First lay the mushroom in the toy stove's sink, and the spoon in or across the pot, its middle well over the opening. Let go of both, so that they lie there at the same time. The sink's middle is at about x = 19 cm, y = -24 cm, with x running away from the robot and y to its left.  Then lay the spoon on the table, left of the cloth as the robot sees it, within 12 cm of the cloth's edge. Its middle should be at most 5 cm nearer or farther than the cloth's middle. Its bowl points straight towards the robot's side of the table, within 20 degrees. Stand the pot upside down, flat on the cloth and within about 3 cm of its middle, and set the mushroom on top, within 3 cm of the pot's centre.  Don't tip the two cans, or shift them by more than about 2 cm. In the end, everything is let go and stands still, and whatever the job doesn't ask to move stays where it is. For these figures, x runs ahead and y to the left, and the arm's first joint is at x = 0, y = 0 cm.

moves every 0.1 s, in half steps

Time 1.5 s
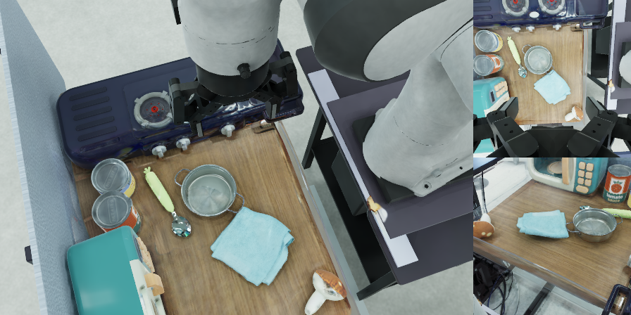C566 R498634323502600499597498526085e611548356

R493512502501496503460
R485524505501494503460
R466556510503486508460
R450590519505478509460
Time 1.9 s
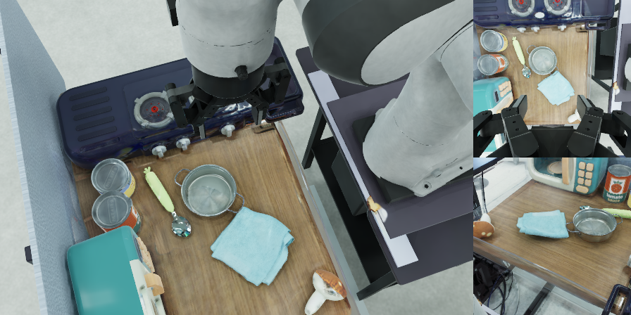C566 R495635323499600499596502528059e609547356

R433628527508468512469
R422654534510464513478
R415668535512460513487
R411672536512458513500
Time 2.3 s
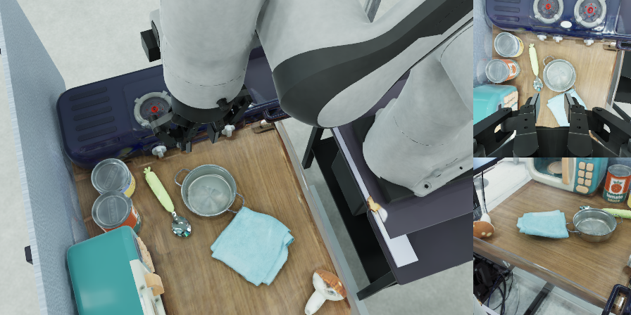C566 R484654326488599502589510544032e595543353

R410672538512460513500
R408670537510460513500
R415664531510466508500
R421660525509470506500
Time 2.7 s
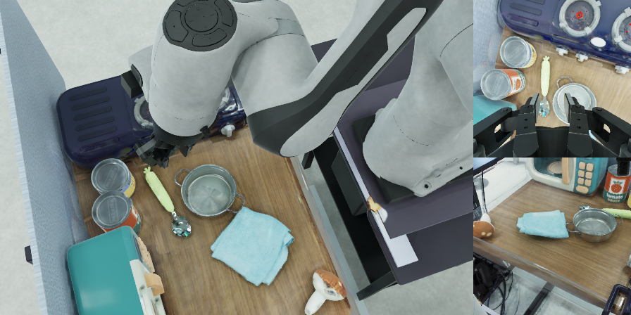C566 R472676330480598503579515559032e569541346

R430642513507480503500
R438626505506486502500
R450596502504492501500
R461572500
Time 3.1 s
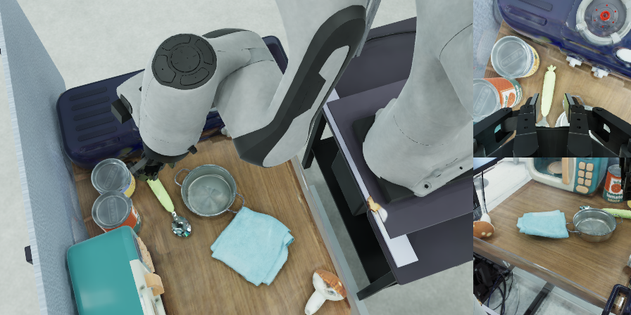C566 R465692331478597504574514566032e548545342

R474546496
R483528495
R487516495
R493512497
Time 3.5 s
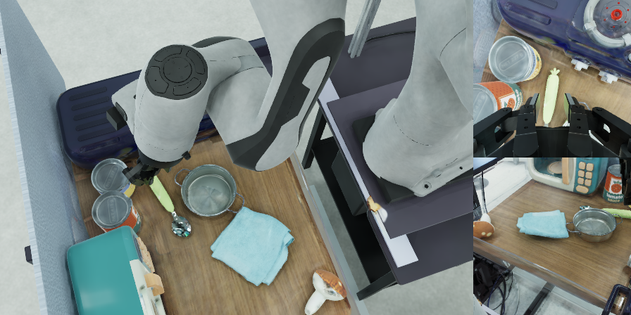C566 R463695331478597504573514567032e543548341

R494510498
R496512499
R496512499
R496510499
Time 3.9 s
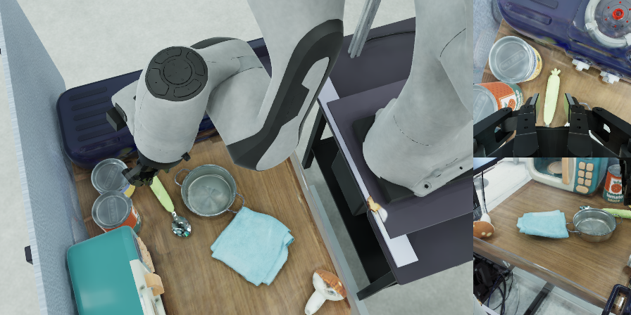C566 R463696331478597504574514566032e542548340

R496508499
R498504499
hold
hold
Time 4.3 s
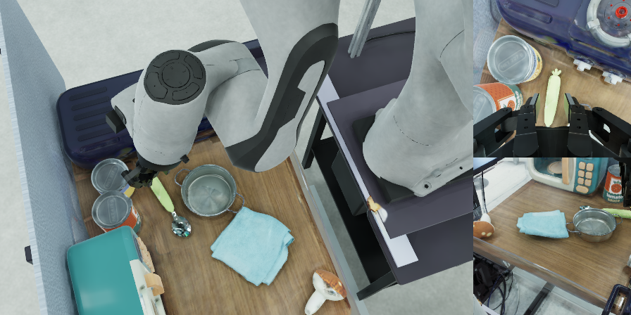C566 R462697331478597504574514566032e540549340

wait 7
R499504502
R499510504
R493524506499500502500
R491540507500502504500
R491550507
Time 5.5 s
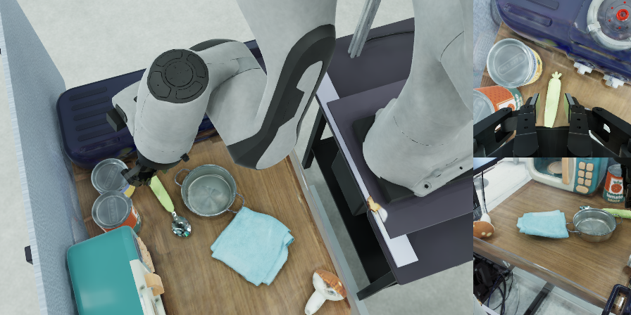C566 R462698332476597504574516566032e539550339

R490554505
R487552501
R483548500
R485538500
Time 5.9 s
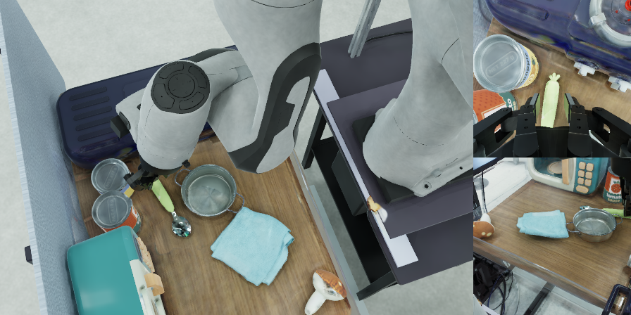C566 R461704332476597504574516566032e533553336

R487530501
R488522502
R491514501
R493510502
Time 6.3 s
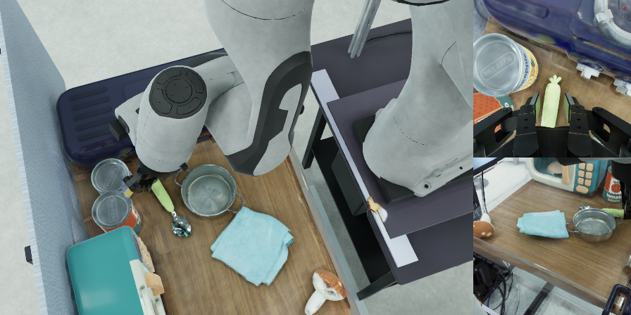C566 R460707332476597504574515566032e530555335

R494508500
R496508500
R496508500
R496508500
R497506501
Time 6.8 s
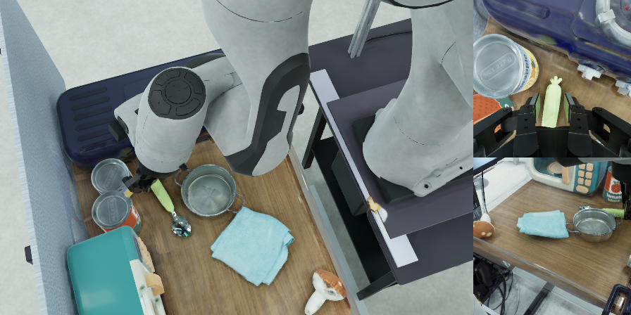C566 R460707332476597505574515566032e530556334

R498504499
hold
hold
hold
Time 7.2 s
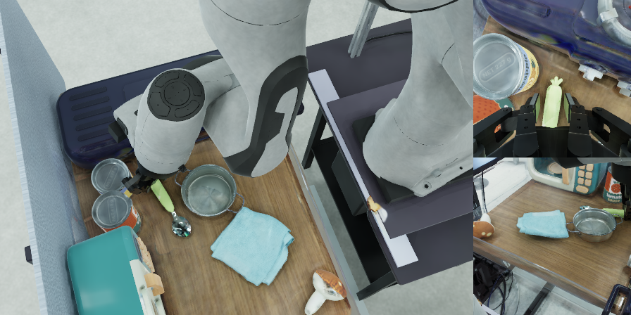C566 R460708332476597505574515566032e529556334

hold
hold
R500500500500500500468
R500500500500500500468
R500500500500500500471
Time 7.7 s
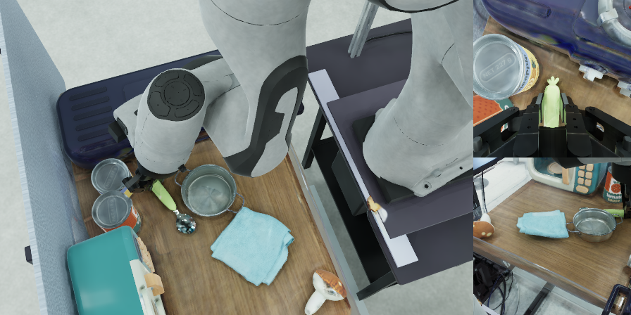C566 R460708332476597505574515566020e529556334

R502500501500500500480
R502502501500500500480
R502502501500500500480
R502498501498504499490
R502494501498508499490
R502482501498514499490
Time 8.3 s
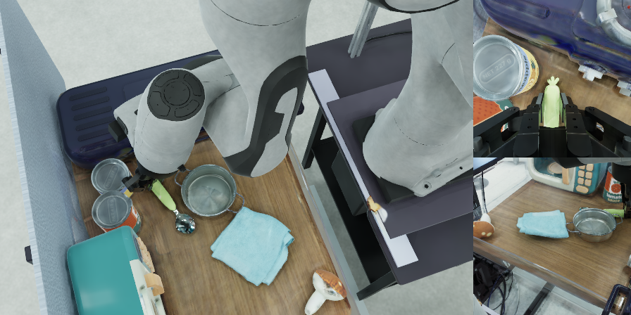C566 R459708332476597505575516564020e529556334

R502470501500520500490
R504448500501520498490
R509428499501520498490
R518412498501510498490
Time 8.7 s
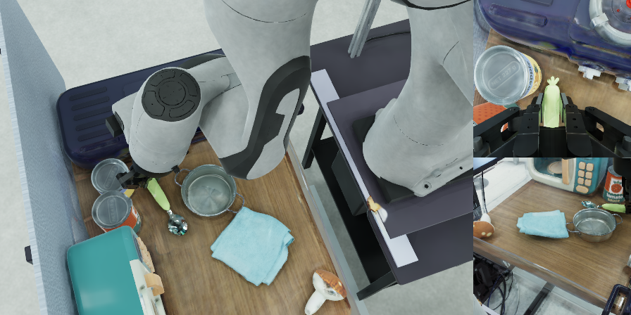C566 R458704332475597507580516558020e533554334

R526402500501502498490
R545414501500484496490
R561428498500468496490
R574452497500446496490
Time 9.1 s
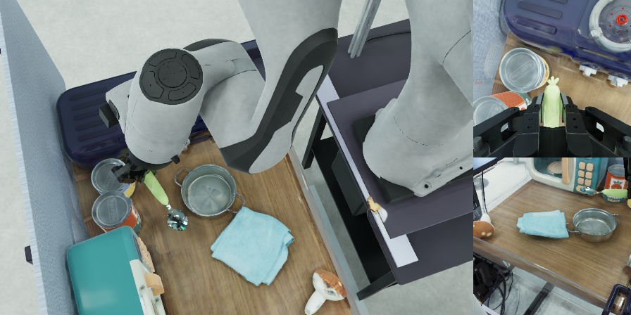C566 R460693330474597505575517563020e542548338

R584472499501432496490
R584486499501424496490
R582492500503420499490
R568500501502428501490
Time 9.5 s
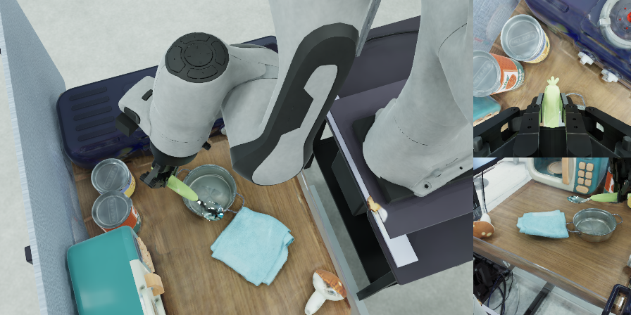C566 R469693328477597496553516583020e547545342

R561504505503434503490
R546514509503450503490
R535522516506462502490
R523528518504476501490
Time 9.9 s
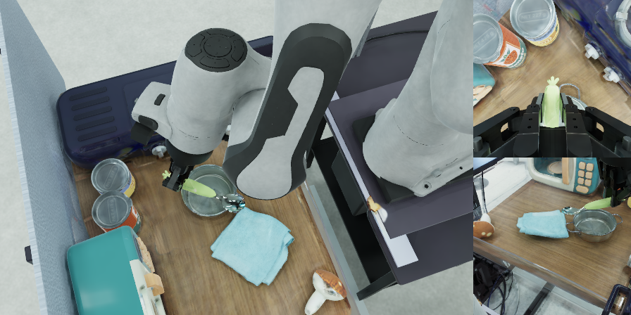C566 R474694328477597491534516593020e548545344

R516532513504486501490
R512530507502490501490
R510524506502492501490
R509516506503492499490
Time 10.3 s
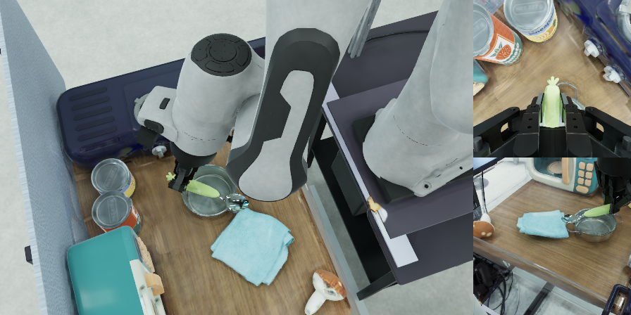C566 R475698328477597491532516593020e544547345

R507510505503492499490
R505504504502492501490
R502502505502492501490
R502502505502492501490
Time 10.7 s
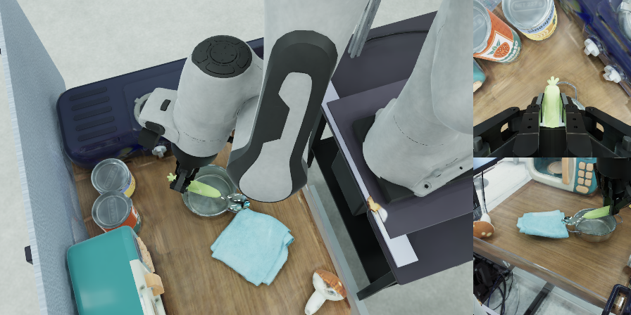C566 R475699328477597491531516594020e543547345

R502502505
R502502505
R503500503
R501500503
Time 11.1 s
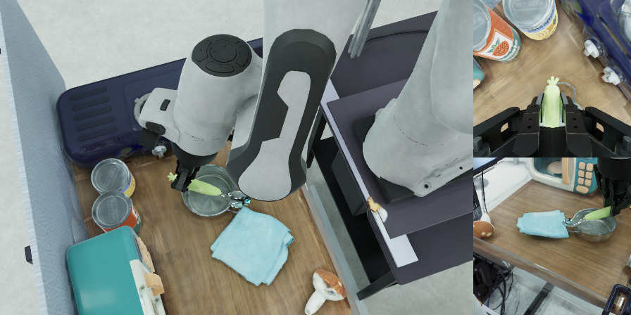C566 R475699329477597491528515595020e543547346

hold
hold
hold
R503502499500502500520
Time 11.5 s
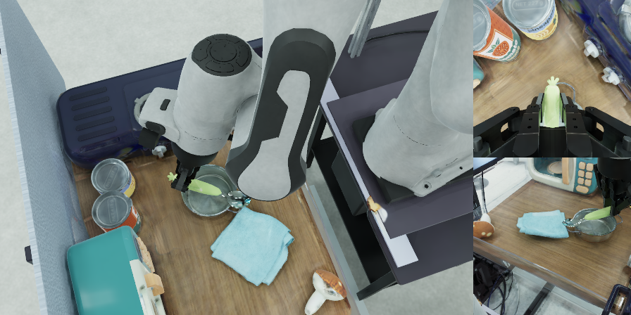C566 R475699329477597491529516595020e543547346

R502502501500502500520
R502502501500500500520
R503502499500500500513
R503494499
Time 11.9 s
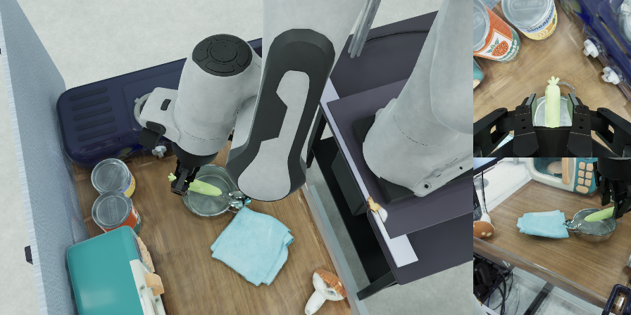C566 R476699329477597491529516594040e543547346

R501488498
R509470493501498498500
R518454488500494496500
R543438472500486489538
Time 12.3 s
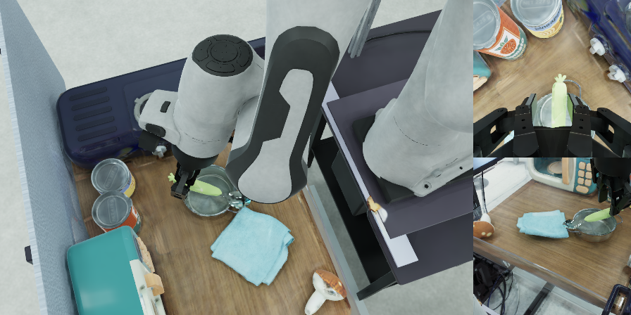C566 R476697326478597489528518594041e546546345

R567426462502476484538
R596432443503462475535
R610440427505450472526
R622460419504442467518
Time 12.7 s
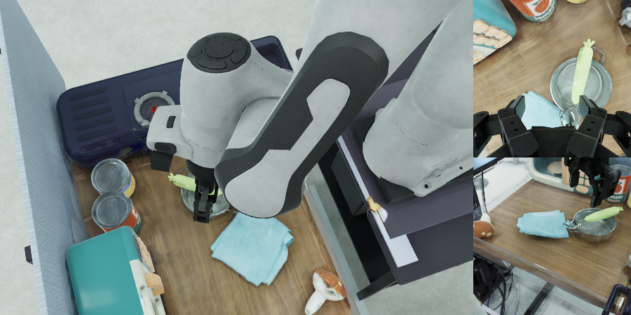C566 R489690315494598483511518598073e563542335

R630480416503440465509
R635498414502436462500
R636512412501434460500
R634518411499432459500
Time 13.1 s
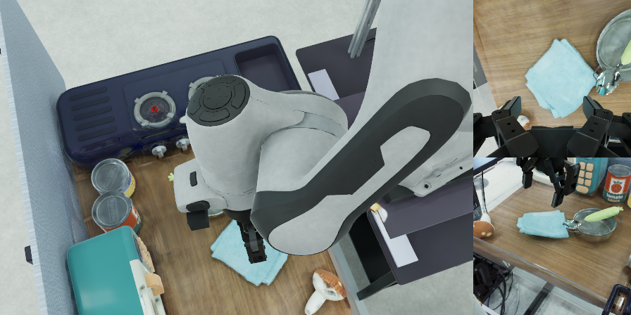C566 R509690301517597485482518597078e571542329

R629518407496432455500
R614518407495440457500
R599516412493446458500
R575512431494462465500
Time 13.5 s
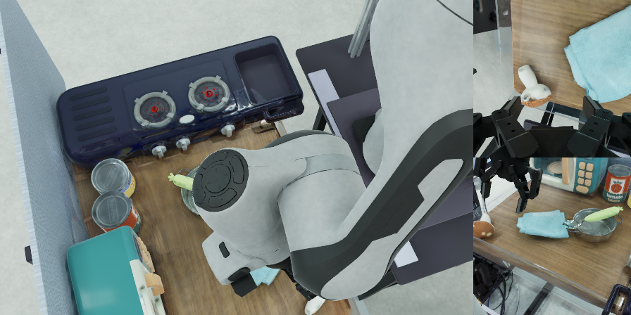C566 R526693288537593493455524586078e563542331

R555508447497476471500
R534504468499488480500
R519500484503496486500
R510496497506498491500
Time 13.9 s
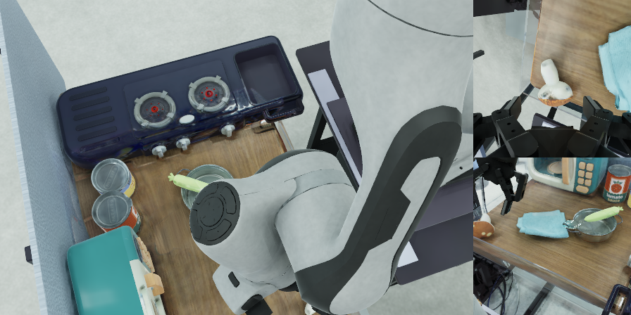C566 R531695282545589493451532581078e553544335

R503494503509500495500
R502494507509500495500
R502494507509500495500
R502496505508502497500
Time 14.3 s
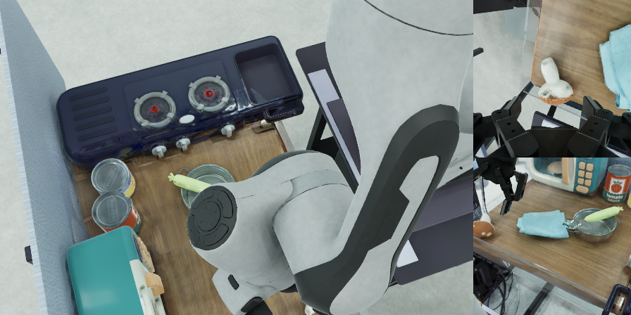C566 R531694283546588495451531581078e553544335

R501498503505502498500
hold
hold
hold
